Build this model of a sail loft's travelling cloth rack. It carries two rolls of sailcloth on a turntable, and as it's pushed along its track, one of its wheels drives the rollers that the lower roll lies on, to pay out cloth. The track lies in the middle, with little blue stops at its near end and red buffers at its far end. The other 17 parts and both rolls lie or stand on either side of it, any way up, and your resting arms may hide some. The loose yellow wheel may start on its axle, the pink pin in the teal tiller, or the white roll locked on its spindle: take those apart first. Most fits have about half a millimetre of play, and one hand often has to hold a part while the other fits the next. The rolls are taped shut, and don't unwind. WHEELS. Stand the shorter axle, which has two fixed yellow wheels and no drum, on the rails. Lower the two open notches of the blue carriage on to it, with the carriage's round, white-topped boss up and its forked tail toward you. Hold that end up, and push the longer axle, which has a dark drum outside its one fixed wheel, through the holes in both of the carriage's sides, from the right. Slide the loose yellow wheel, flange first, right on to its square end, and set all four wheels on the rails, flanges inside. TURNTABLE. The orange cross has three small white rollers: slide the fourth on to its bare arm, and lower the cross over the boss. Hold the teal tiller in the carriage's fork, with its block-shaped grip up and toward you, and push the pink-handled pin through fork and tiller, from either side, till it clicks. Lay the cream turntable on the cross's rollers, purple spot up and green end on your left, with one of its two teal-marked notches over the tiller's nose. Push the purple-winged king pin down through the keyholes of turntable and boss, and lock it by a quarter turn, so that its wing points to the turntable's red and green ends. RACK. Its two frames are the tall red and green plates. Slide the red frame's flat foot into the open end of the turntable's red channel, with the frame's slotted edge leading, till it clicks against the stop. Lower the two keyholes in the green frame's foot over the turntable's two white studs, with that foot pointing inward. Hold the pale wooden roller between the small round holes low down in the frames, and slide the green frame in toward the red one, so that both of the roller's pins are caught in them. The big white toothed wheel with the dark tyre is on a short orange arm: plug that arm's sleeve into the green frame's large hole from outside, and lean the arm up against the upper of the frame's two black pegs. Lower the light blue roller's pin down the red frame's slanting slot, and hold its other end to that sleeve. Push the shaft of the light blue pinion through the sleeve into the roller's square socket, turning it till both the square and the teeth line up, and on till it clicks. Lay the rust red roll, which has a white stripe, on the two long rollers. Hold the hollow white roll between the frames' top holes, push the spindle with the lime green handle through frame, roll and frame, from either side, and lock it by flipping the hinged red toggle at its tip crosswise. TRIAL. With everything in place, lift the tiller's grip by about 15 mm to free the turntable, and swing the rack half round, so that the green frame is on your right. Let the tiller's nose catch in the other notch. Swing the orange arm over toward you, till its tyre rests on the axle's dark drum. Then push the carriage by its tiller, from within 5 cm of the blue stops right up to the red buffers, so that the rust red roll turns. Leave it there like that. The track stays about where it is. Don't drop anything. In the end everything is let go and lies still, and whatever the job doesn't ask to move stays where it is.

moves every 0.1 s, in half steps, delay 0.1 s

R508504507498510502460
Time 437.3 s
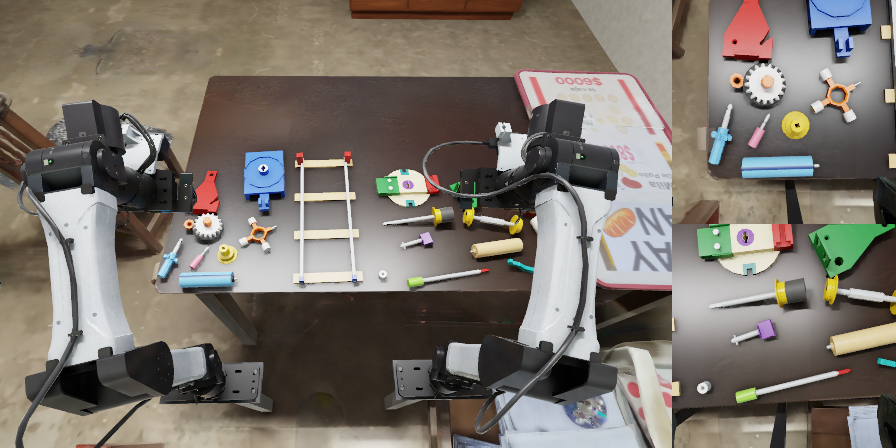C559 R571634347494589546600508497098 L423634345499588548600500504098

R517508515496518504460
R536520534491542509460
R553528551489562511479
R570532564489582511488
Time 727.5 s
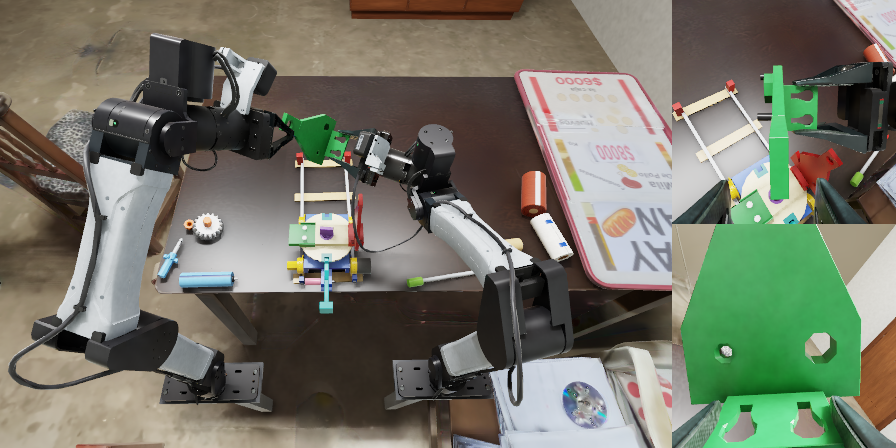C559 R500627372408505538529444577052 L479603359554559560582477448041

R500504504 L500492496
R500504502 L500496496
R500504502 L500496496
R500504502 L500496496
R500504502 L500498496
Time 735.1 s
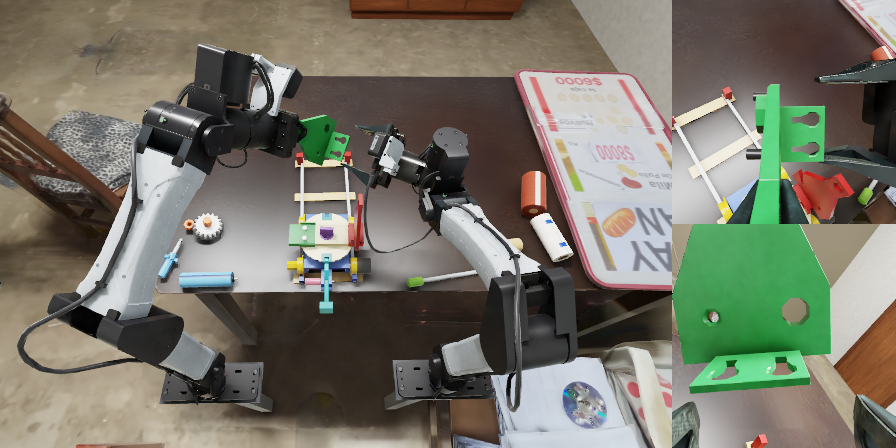C559 R509626371410505544534445576075 L487611366554559561583478448008

R571472449453528513500
R579504479433540518500
R585538513421550521500
R591572544413558526500
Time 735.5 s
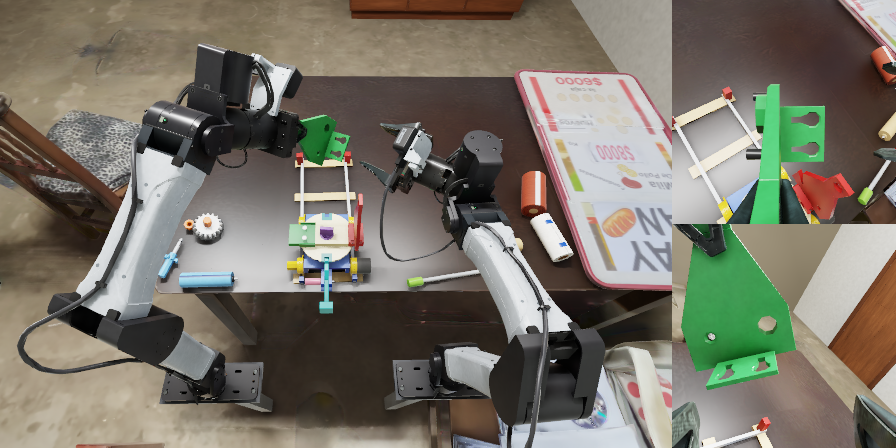C559 R519621366417509555549463579075 L487611366554559561583478448008

R594582558411562526500
R600576556418564527500
R604574553422568529500
R609578543426570529500
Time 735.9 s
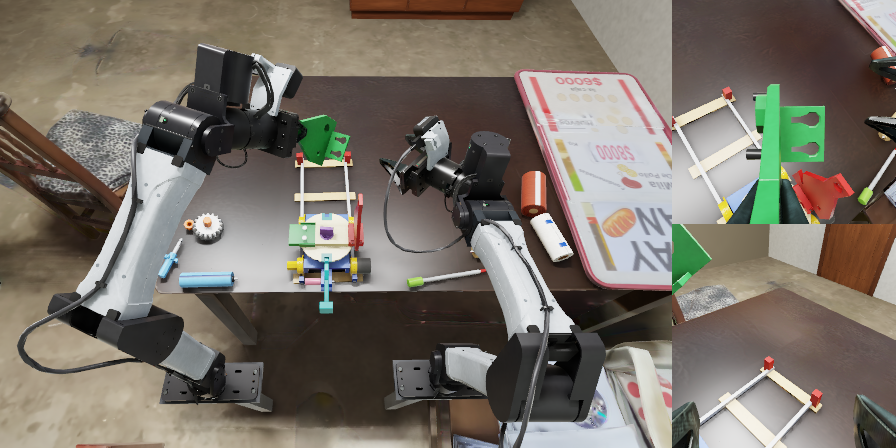C559 R534633375435527571574502567075 L487611366554559561583478448008

R610578535430572529500
R612576523434574528500
R615574513436576526500
R618572500440578526500
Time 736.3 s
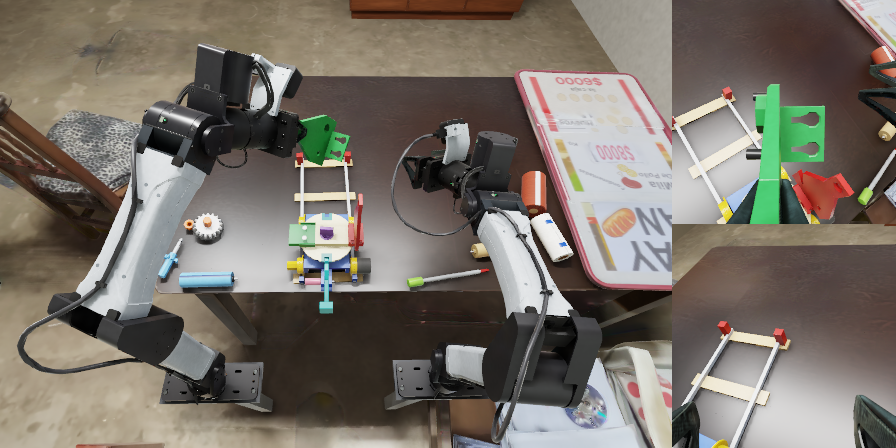C559 R550646380458547578590529531075 L487611366554559561583478448008

R620572490441580524500
R621572476443584522500
R618572466443586520500
R617566454447588517500
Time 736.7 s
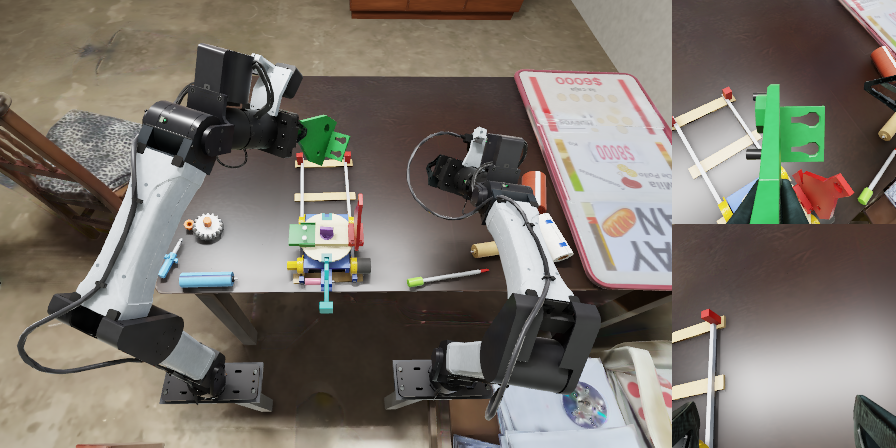C559 R567657379482566573590541485075 L487611366554559561583478448008

R619564444449590515500
R618560428451590511500
R615556418450592509500
R611552411452592505500
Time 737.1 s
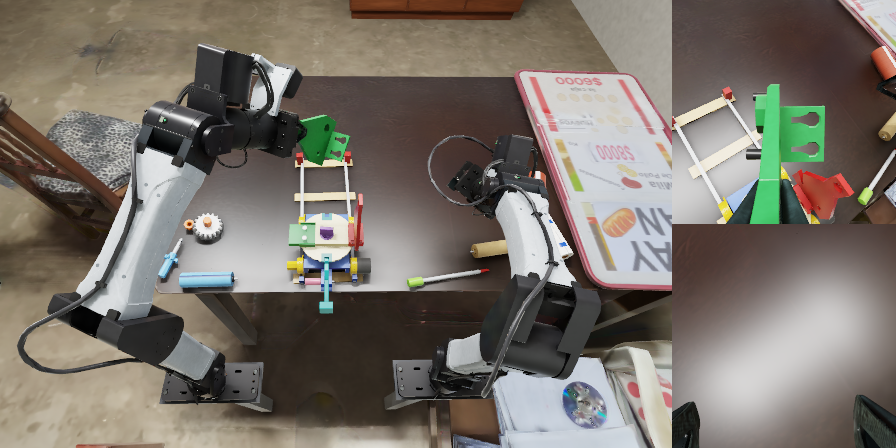C559 R584667371506582558571537440075 L487611366554559561583478448008

R606550405452590501500
R595570412452584503500
R585590422454576505500
R566604438458564509500
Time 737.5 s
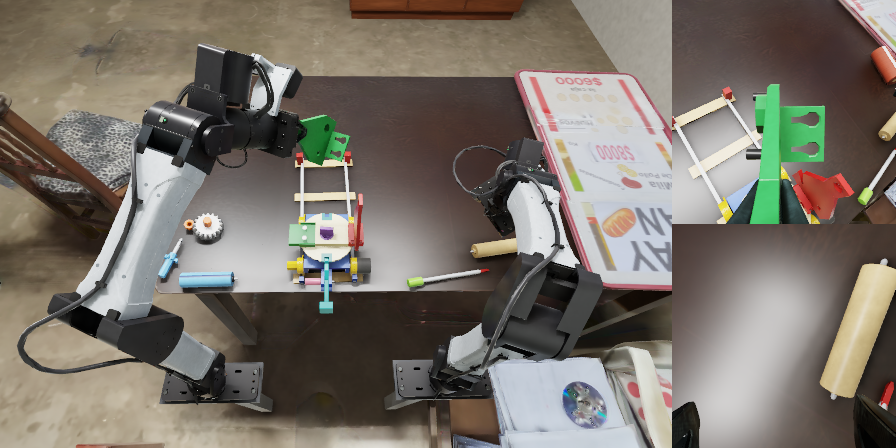C559 R598677361523592532539522410075 L487611366554559561583478448008

R553606451463554510500
R536578462472540508500
R526550472480528503500
R517518479490518501500
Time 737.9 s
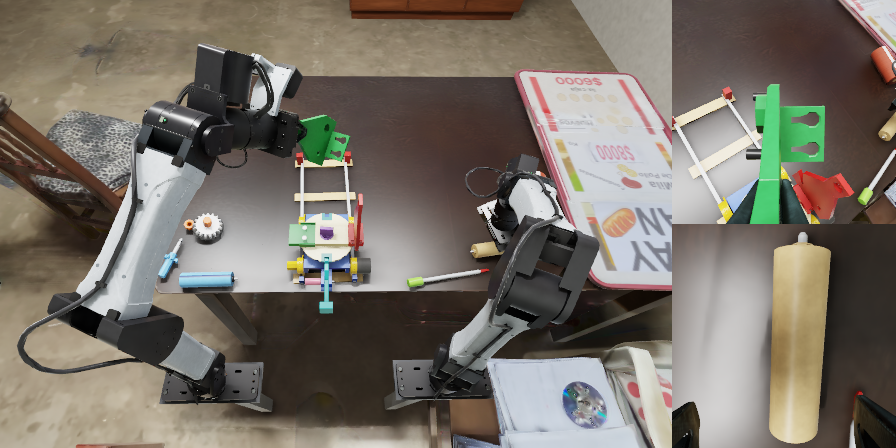C559 R604693356522597513518509402075 L487611366554559561583478448008

R513502485494512498500
R511498485494508498500
R511498485494506498500
R511498485494506498500
